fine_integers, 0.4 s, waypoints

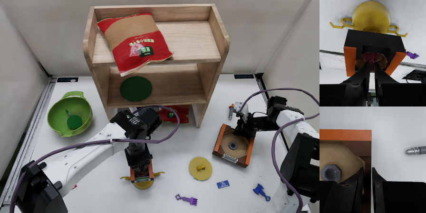R 403 -339 51, 30 64 -71, 90 -43 0, 12. L 220 63 128, 1 -1 -100, 31 -95 1, 7. Camera 0 11 831, 56 -2 -83, -1 -100 2
40326,-33875,5138,-21786,-13728,-9035,1191,21963,6288,12821,30883,4953,92,709

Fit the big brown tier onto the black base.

40327,-33876,5137,-21797,-13732,-9022,0,21950,6283,12812,30851,4962,111,2064
